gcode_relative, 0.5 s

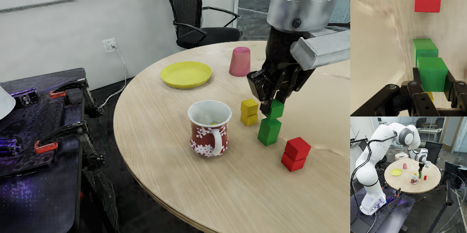R 595 -193 96, -1 6 -100, -100 0 1, 30. Camera 306 -496 375, 20 77 -61, 95 -31 -9

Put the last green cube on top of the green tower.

G91 G1 X0.4 Y-1.7 Z-8.0 A1.2 B0.0 C0.0 S0.5
